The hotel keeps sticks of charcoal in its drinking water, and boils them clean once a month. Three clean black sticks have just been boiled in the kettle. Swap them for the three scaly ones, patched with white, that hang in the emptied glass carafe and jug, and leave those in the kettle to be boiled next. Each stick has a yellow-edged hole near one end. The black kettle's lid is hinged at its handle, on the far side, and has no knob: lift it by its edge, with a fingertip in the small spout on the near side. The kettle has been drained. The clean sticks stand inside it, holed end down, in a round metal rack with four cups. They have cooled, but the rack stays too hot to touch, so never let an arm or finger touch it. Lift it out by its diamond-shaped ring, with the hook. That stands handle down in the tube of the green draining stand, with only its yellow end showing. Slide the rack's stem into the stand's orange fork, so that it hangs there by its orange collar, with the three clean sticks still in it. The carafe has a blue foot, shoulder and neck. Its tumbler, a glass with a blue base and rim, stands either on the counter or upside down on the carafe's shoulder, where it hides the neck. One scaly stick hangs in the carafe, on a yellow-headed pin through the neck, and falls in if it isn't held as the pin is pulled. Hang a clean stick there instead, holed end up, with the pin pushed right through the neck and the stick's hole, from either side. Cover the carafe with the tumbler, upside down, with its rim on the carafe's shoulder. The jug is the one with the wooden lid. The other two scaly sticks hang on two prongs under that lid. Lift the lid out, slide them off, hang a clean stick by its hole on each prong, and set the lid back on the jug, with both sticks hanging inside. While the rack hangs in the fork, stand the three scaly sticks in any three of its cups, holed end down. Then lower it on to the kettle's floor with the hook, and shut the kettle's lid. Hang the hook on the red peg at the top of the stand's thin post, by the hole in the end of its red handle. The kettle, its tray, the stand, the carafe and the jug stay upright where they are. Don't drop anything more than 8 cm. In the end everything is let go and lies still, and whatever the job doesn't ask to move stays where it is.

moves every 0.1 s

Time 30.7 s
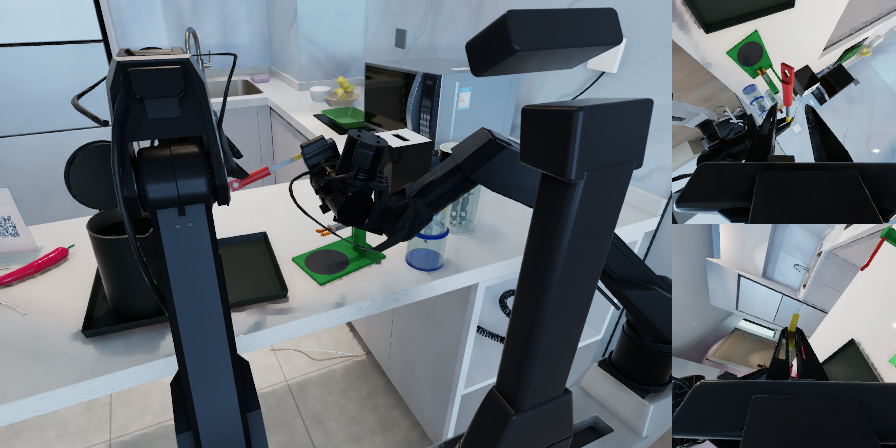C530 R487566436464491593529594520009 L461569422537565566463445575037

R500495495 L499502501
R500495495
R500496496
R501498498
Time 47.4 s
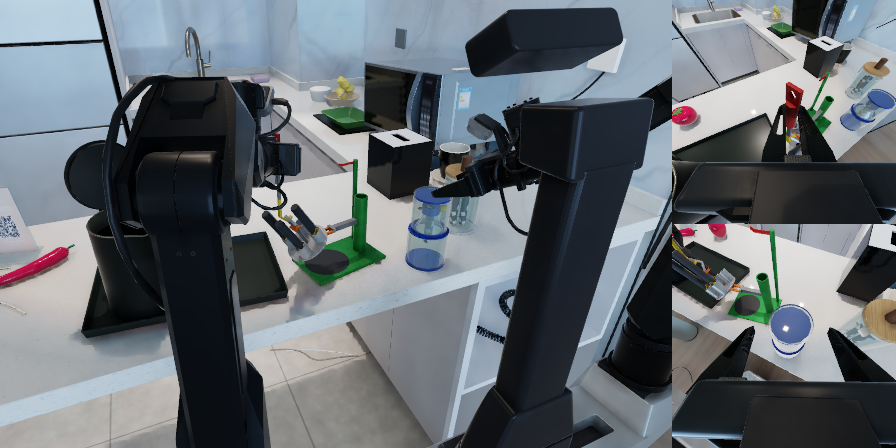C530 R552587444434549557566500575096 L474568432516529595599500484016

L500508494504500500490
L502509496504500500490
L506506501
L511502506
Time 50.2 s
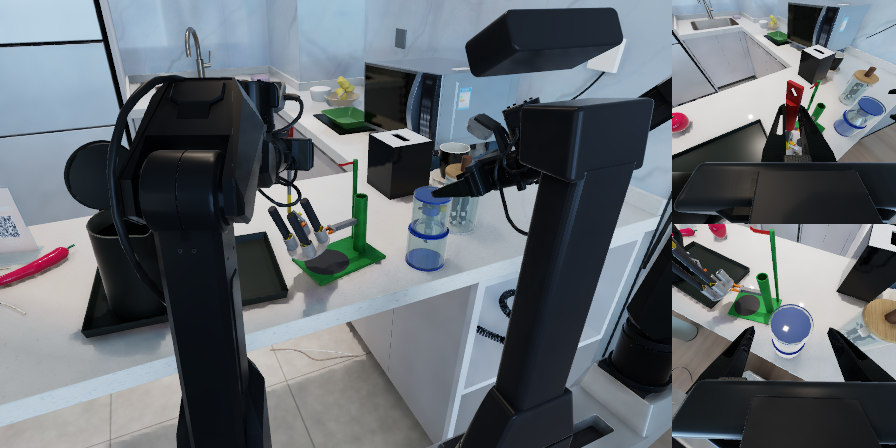C530 R552587444434549557566500575096 L479565433518524596598498482016

L480478485511497498490
L480476485512496498490
L484477487511497499490
L487478489509498500490
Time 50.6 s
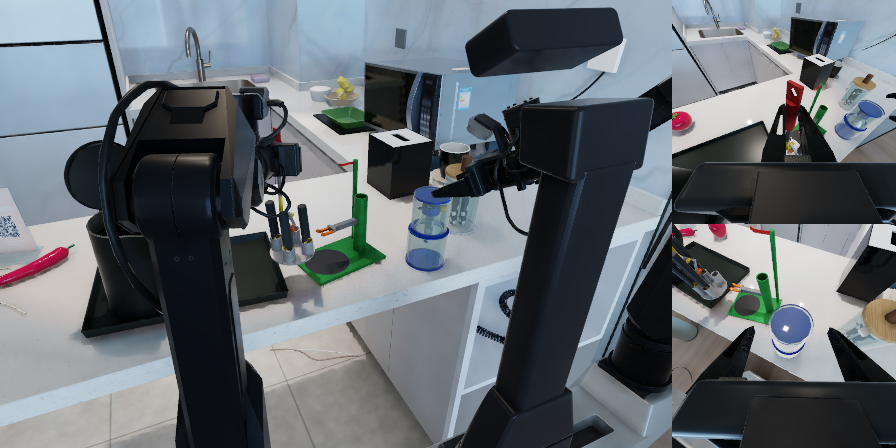C530 R552587444434549557566500575096 L475564430517517597599496484016

L490477492508498500490
L492477493507497501490
L494478494507498501490
L495478494507498501490
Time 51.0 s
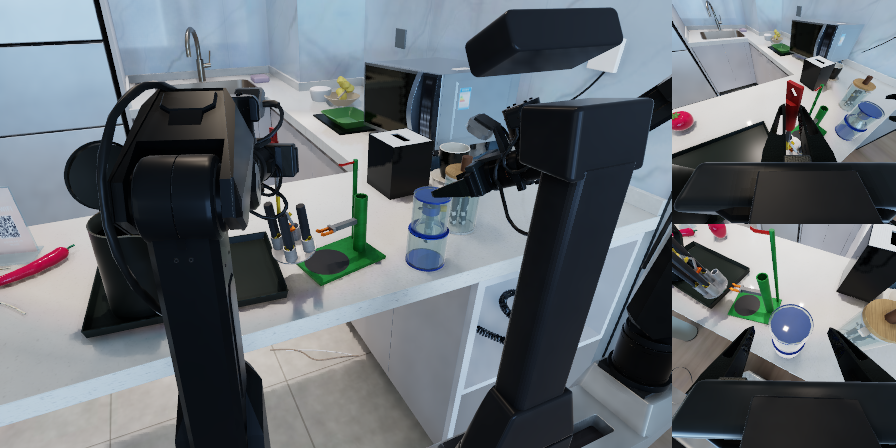C530 R552587444434549557566500575096 L474564430517516597599495484016

L495478495506498501490
L495478495506498501490
L495482496505499501490
L497489498504499501490
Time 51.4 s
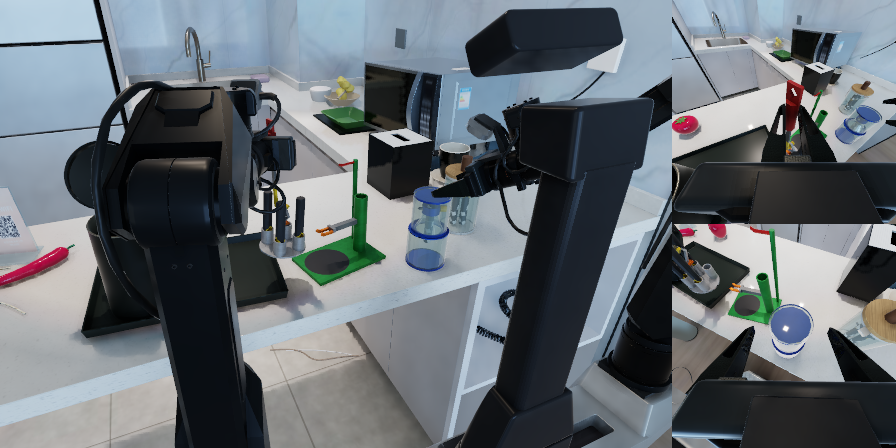C530 R552587444434549557566500575096 L473559428516511598599496485016

L498495499
hold
hold
hold
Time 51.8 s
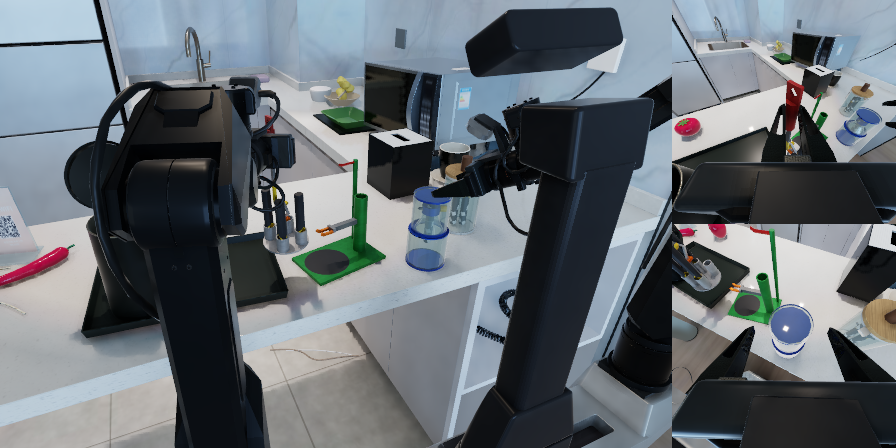C530 R552587444434549557566500575096 L472558428515510598599497485016

hold
hold
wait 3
L501510501
L502520501
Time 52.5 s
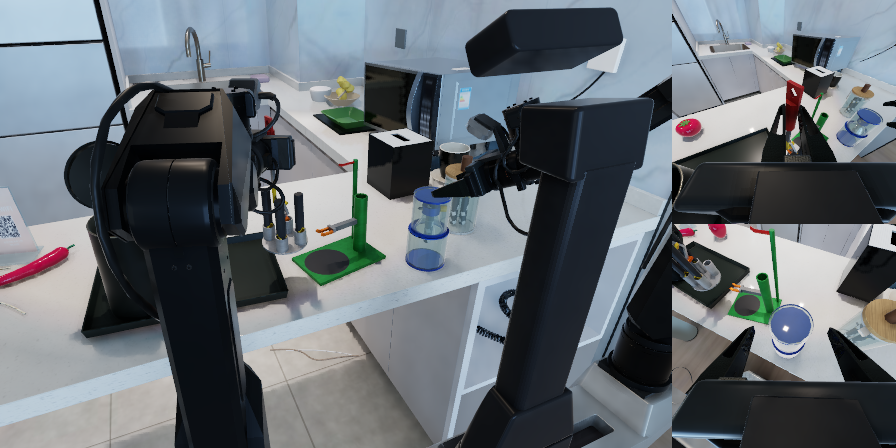C530 R552587444434549557566500575096 L472559428515508599599498485016

L502530502
L503535504497501499490
L502534505495501499490
L502530505495501500490
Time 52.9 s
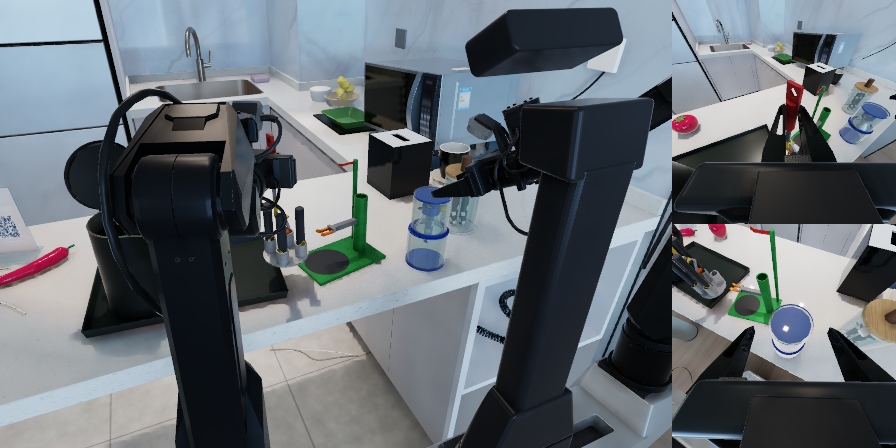C530 R552587444434549557566500575096 L472566427515507599599498485016

L502519505497500500490
L502514504
L507511508
L512510512497501499490
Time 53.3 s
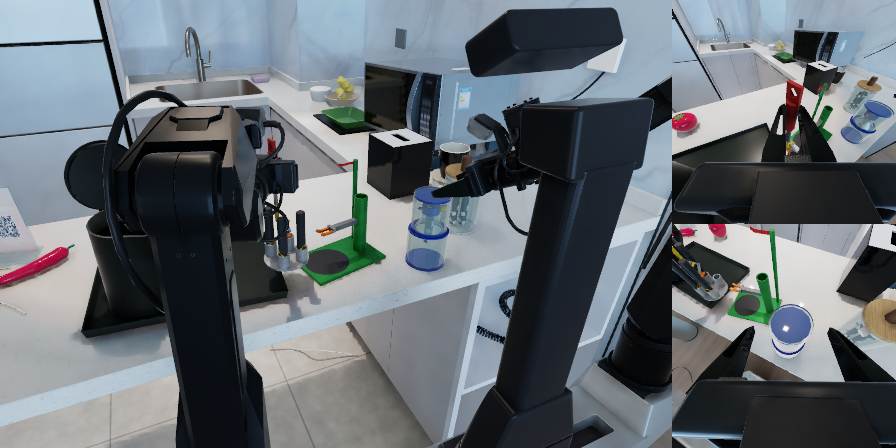C530 R552587444434549557566500575096 L473567428514507599599498486016

L516510515497502499490
L517511515497501499490
L517512515497501499490
L517512515497501500490
